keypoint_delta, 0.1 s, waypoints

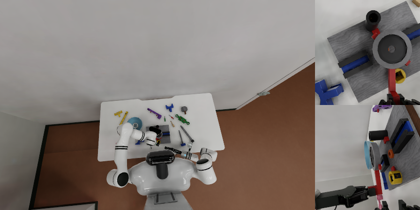R 67 1304 89, -94 14 32, 11 99 -10, 23. L -38 1283 127, 4 100 1, 93 -4 -36, 12. Camera 1396, -1 93 36, 100 1 0

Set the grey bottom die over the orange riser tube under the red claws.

R500500500500500500500500501 L502508504485500503507499494
